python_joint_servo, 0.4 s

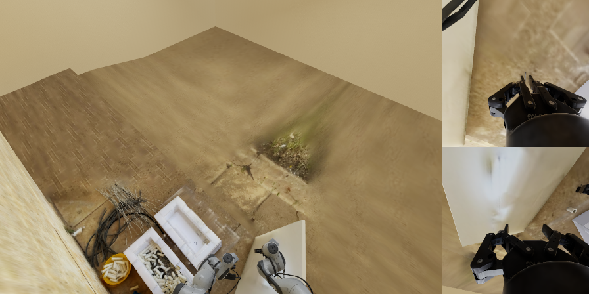R joints 42 -16 -41 -147 -19 143 21, 475 -281 217, 17 -1 -99, 8 100 0, 88. L joints -9 22 -24 -135 18 154 -35, 417 3 30, -1 0 -100, 19 98 0, 17. Camera 81 79 2026, 63 -5 -78, -7 -100 0
right.servo_j([0.730, -0.271, -0.716, -2.564, -0.334, 2.498, 0.370])
right.gripper.move(0.088)
left.servo_j([-0.149, 0.382, -0.413, -2.360, 0.320, 2.681, -0.618])
left.gripper.move(0.017)

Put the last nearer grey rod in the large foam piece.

right.gripper.move(0.087)
left.servo_j([-0.157, 0.390, -0.403, -2.361, 0.334, 2.698, -0.629])
left.gripper.move(0.000)
